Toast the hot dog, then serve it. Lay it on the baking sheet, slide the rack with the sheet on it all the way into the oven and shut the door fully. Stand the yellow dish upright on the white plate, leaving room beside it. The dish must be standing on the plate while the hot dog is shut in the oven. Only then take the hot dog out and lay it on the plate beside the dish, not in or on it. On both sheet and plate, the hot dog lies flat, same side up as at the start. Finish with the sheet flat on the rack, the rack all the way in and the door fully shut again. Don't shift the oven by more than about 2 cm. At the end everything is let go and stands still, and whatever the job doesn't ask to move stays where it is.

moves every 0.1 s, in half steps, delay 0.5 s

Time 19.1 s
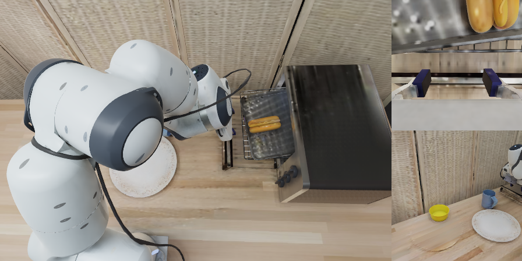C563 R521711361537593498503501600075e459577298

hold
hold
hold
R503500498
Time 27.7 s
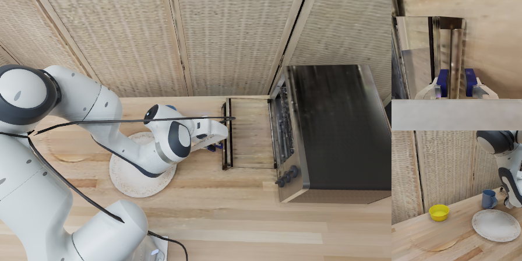C563 R508721341564576496577436503022e407600315

R492500489509504499500
R490500490510506500500
R490498490510506500500
R491498487507504500500
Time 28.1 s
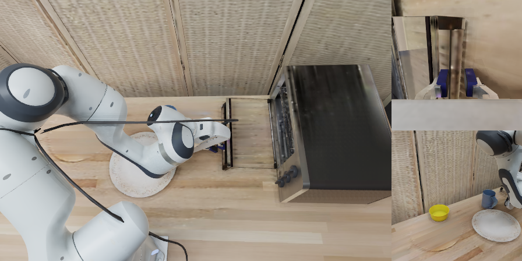C563 R509723341564577496577436502022e408602317

R491498484
R493498486
R493498490
R495496496
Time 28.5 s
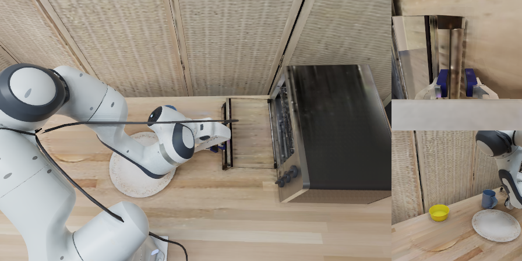C563 R509723342564577497577436500022e408603317

R498496501
R501494502
R506494501
R504496499
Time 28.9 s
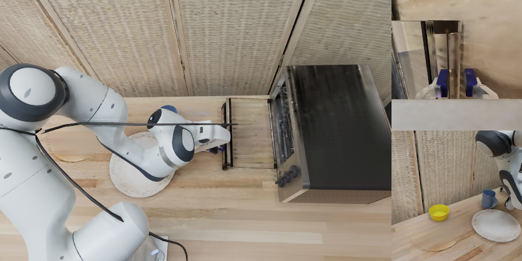C563 R509724340564577498577436498022e408603317

hold
hold
hold
hold
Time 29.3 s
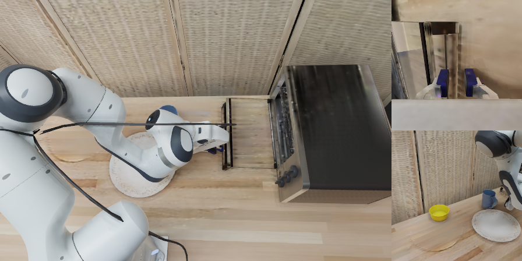C563 R508723340564577498577436498022e407603317

R504502499
R510504500
R514508500
R518510502
R521512502
R523514506
R518514509
R515514511
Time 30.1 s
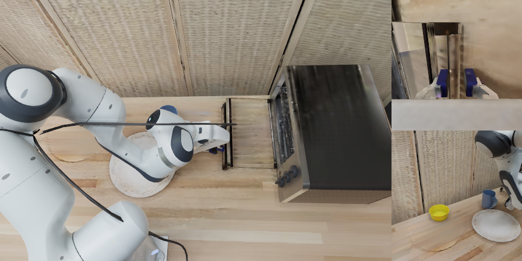C563 R509723339565576498576435498022e407603317

R509514513
R509512513
R509512513
R509512513
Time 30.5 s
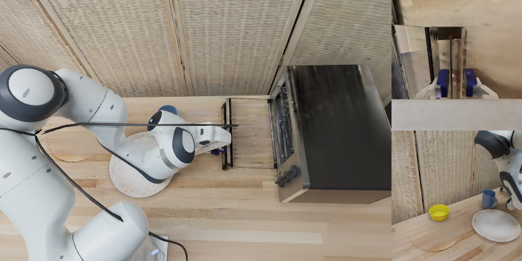C563 R511723338565576497576435498022e407604318

R510512510
R507508507
R503504505
hold
hold
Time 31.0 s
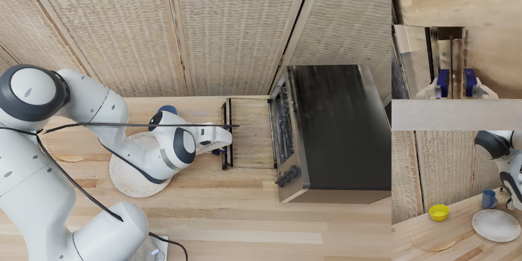C563 R511724339565576497576435498021e408605319

R497496499
R498498497
R498498497
R498498497
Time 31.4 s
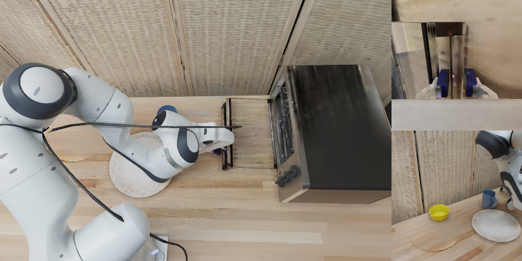C563 R512725340564577498577436498021e410606320

R498498497
R498498497
R498498497
R498490497
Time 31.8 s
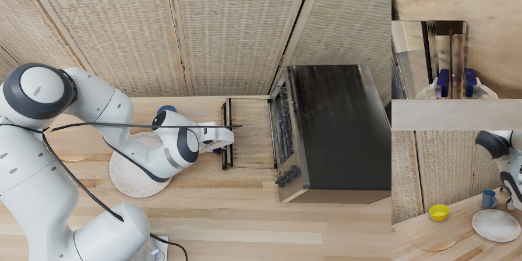C563 R512725340564577498577436499021e410605320

R501484497
R501474497501500494505
R502464496502502492505
R505450497501502487506
R509442496500502483500
R515438494501504480500
R521436495500504478500
R525434495500506478500
R529434492501506480500
R531432493501506484500
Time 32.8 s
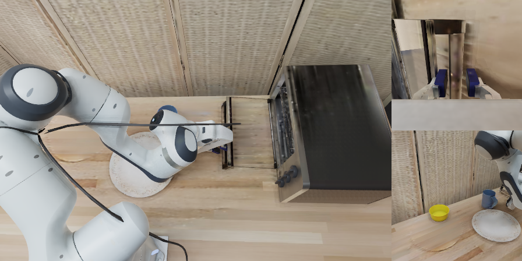C563 R512721340566575499575434500028e406605318

R533430492502506489500
R536430492501506497500
R536432492500506507500
R535436490501506519500
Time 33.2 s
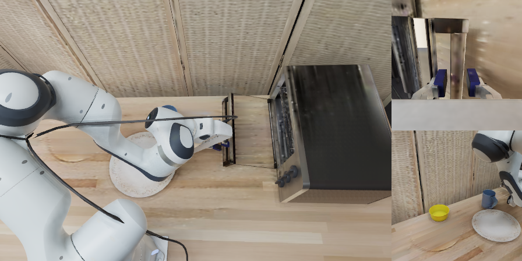C563 R513714340572569499569428501028e401605315

R530440491502506530500
R530448491501506540500
R534452493504506548500
R539454497505506553500
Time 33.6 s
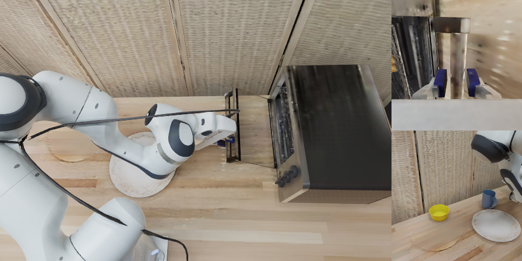C563 R519705341576565499565424500028e401601312

R543454502508506553500
R545454505508504553500
R547452509509504552500
R550452512509502552500
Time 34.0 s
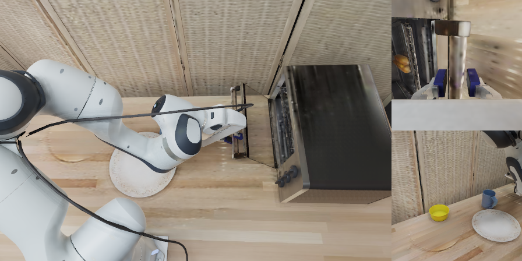C563 R524697339570572497572430502028e411589307

R549452515510502554500
R550448516511502551500
R550450516510502546500
R545458515509502540500
